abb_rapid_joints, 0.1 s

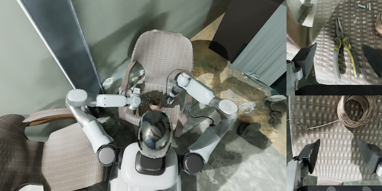R joints -137 -54 97 79 46 -35 -66, 507 -108 186, -13 31 -94, 99 -6 -15, 60. L joints 130 48 -89 -117 -149 13 -64, 484 144 177, 42 5 -91, -11 -99 -11, 74. Camera -144 37 1393, 50 3 -87, 10 -99 2
T_ROB_R: MoveAbsJ [-137.2,-53.6,96.8,79.1,45.8,-35.0,-66.3], vmax, fine, tool0;
T_ROB_R: g_MoveTo 60.4;
T_ROB_L: MoveAbsJ [130.3,48.1,-89.3,-116.8,-148.9,12.8,-63.5], vmax, fine, tool0;
T_ROB_L: g_MoveTo 73.8;

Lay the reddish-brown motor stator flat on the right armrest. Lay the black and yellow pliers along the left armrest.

T_ROB_R: MoveAbsJ [-136.9,-72.7,87.9,65.2,47.5,-34.5,-72.0], vmax, fine, tool0;
T_ROB_R: g_MoveTo 46.7;
T_ROB_L: MoveAbsJ [133.5,57.1,-90.4,-105.8,-157.9,16.2,-66.1], vmax, fine, tool0;
T_ROB_L: g_MoveTo 66.5;
